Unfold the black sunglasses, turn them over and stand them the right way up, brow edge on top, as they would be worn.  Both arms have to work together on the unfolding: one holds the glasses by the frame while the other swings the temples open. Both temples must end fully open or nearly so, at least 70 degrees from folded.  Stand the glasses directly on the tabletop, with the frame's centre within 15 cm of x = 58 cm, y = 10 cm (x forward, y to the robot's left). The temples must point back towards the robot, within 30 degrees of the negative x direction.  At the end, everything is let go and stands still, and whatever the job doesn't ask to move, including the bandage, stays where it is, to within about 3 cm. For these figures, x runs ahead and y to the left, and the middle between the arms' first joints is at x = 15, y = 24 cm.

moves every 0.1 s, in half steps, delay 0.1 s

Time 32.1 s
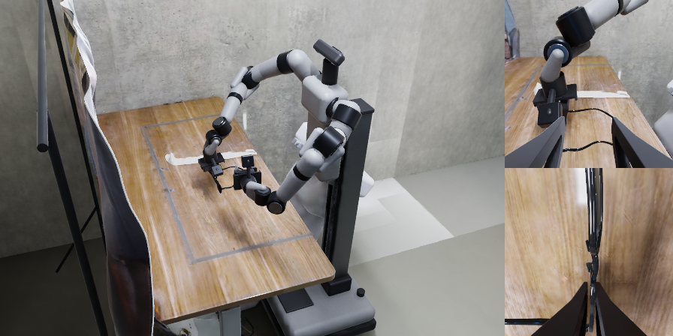C534 R460803673512599504407513465006e497715736 L489757628475500597597500525039e559697572

R502510501
R503512499
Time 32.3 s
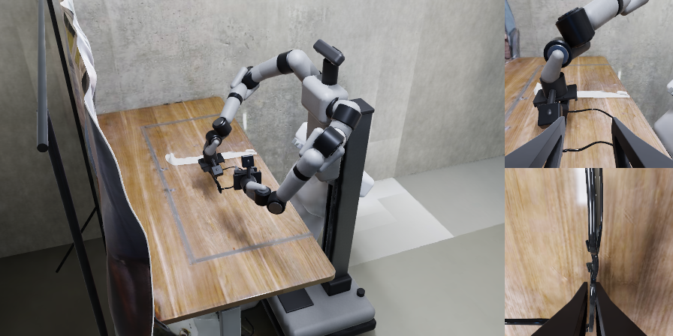C534 R460804673512599505407513466006e497715736 L489757628475500597597500525039e559697572

R501508496
R503504497
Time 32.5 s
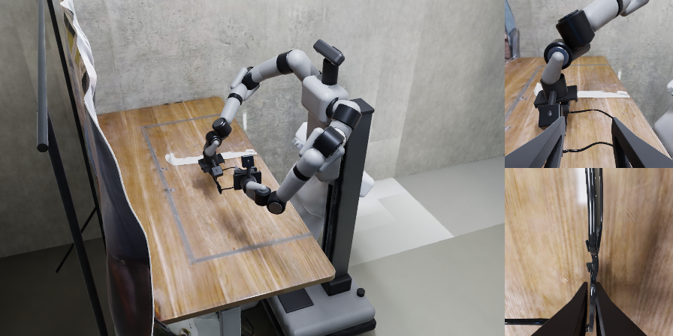C534 R460805673513599505407513466006e497716736 L489757628475500597597500525039e559697572

hold
hold
